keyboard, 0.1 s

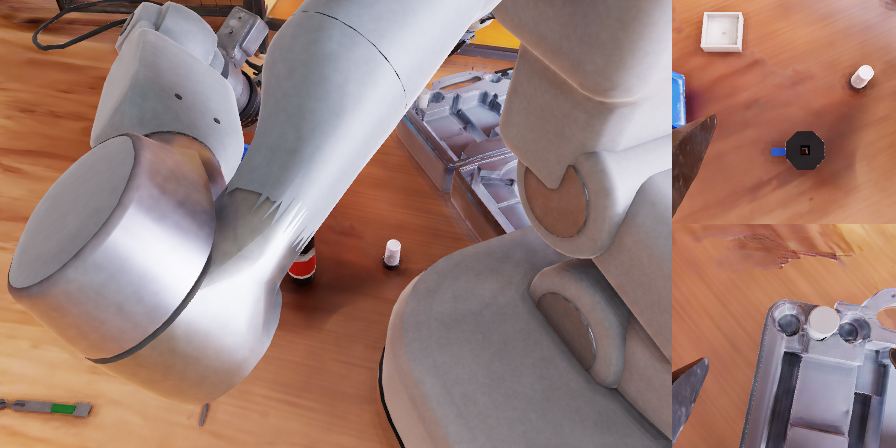R 197 649 1011, -28 88 38, 79 -1 61, 101. L -61 549 636, 36 82 45, 78 1 -63, 101. Camera 867, 0 75 66, 100 0 0

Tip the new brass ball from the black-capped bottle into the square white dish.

R> a2 r1 s3 q1 L> d2 r1 s2 e1
